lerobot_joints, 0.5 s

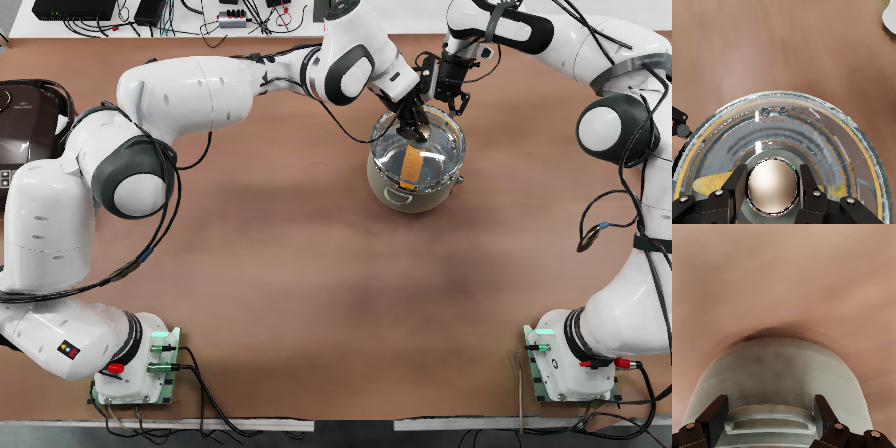R joints 3 53 23 -67 6 94 45, 580 -236 112, -49 23 -84, -43 -90 0, 74. L joints -33 44 -27 -73 -12 133 61, 453 -173 252, -14 -54 -83, -97 24 2, 46. Camera -96 20 1060, 36 2 -93, 0 -100 -2
{"right_j1.pos": 2.9, "right_j2.pos": 53.2, "right_j3.pos": 22.7, "right_j4.pos": -66.6, "right_j5.pos": 5.9, "right_j6.pos": 93.8, "right_j7.pos": 45.1, "right_grip.pos": 82, "left_j1.pos": -32.9, "left_j2.pos": 43.5, "left_j3.pos": -26.8, "left_j4.pos": -73.0, "left_j5.pos": -11.5, "left_j6.pos": 133.0, "left_j7.pos": 60.7, "left_grip.pos": 52}

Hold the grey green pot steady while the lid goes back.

{"right_j1.pos": 3.0, "right_j2.pos": 53.9, "right_j3.pos": 22.7, "right_j4.pos": -65.4, "right_j5.pos": 6.0, "right_j6.pos": 92.9, "right_j7.pos": 45.2, "right_grip.pos": 37, "left_j1.pos": -32.9, "left_j2.pos": 47.5, "left_j3.pos": -27.2, "left_j4.pos": -72.7, "left_j5.pos": -11.5, "left_j6.pos": 136.5, "left_j7.pos": 63.7, "left_grip.pos": 7}
